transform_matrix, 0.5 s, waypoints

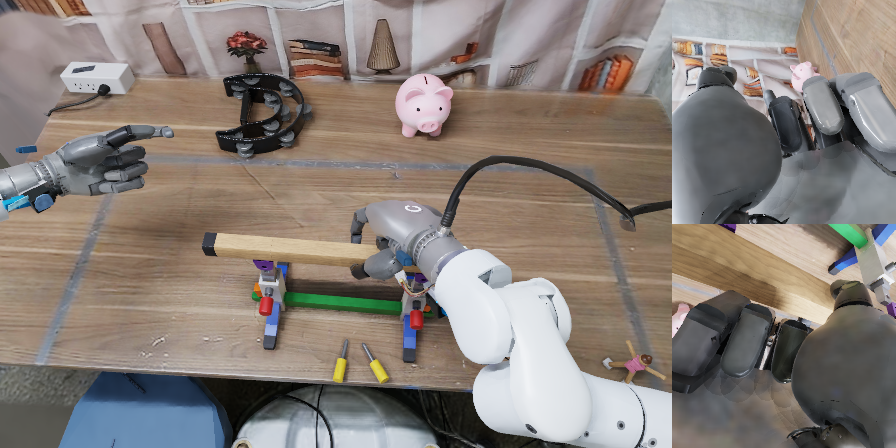R 424 -23 201, 3 34 -94, -100 7 0, 26, tips -37 -147 233, -36 -183 234, -9 -140 134, 11 -142 126, 27 -153 114. L 569 272 290, 3 -97 25, 61 -18 -77, 38, tips -43 145 229, -41 192 229, -13 148 138, 9 151 137, 24 157 119. Camera 111 -3 786, 53 2 -85, 3 -100 0
right matrix: -0.070 -0.997 0.025 0.424 -0.938 0.074 0.338 -0.023 -0.339 0.000 -0.941 0.201; gripper: 0.026; thumb: -0.037 -0.147 0.233; index: -0.036 -0.183 0.234; middle: -0.009 -0.140 0.134; ring: 0.011 -0.142 0.126; little: 0.027 -0.153 0.114
left matrix: -0.790 0.613 0.028 0.569 -0.173 -0.178 -0.969 0.272 -0.589 -0.770 0.247 0.290; gripper: 0.038; thumb: -0.043 0.145 0.229; index: -0.041 0.192 0.229; middle: -0.013 0.148 0.138; ring: 0.009 0.151 0.137; little: 0.024 0.157 0.119

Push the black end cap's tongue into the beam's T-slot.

right matrix: -0.070 -0.997 0.021 0.423 -0.938 0.073 0.339 -0.023 -0.340 0.004 -0.940 0.199; gripper: 0.000
left matrix: -0.790 0.612 0.027 0.569 -0.172 -0.179 -0.969 0.272 -0.588 -0.770 0.247 0.290; gripper: 0.041; thumb: -0.042 0.145 0.229
